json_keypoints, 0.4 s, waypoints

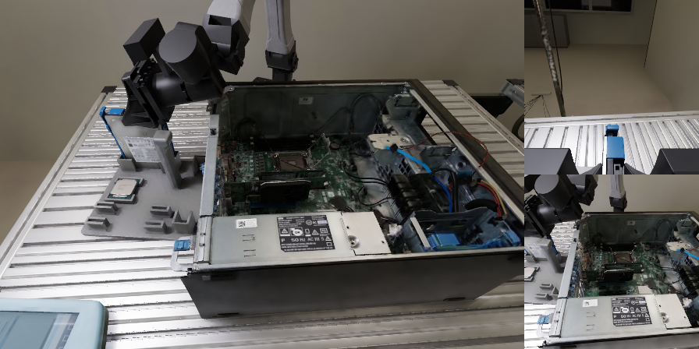R 444 -155 145, 34 -91 -22, -93 -36 4, 21. Camera 747 245 451, -64 -26 -73, -39 92 2
{"arm": {"points": [402.8, -45.4, 172.2, 463.1, -147.5, 144.4, 424.4, -162.3, 146.0]}}

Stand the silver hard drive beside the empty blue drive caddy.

{"arm": {"points": [403.8, -46.7, 203.2, 454.2, -153.7, 180.6, 435.5, -160.6, 180.4]}}
